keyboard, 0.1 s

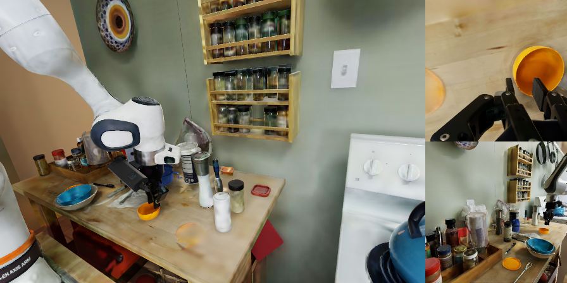R -227 399 618, -15 98 14, -72 -21 67, 27. Camera 467, -3 32 95, 100 9 0

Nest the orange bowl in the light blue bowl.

> a10 r3 w10 k1 l1
